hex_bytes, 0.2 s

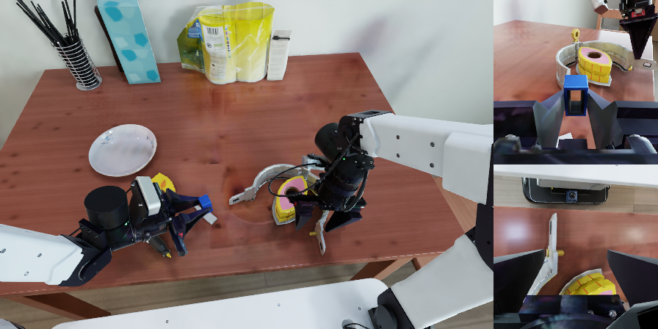R 140 553 246, -27 92 -29, -94 -31 -10, 70. L -89 518 278, 84 26 47, 49 0 -87, 22. Camera 623, 0 80 60, 100 0 0

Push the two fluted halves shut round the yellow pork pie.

7B18E28407A878095C32F800800800800800800FFF
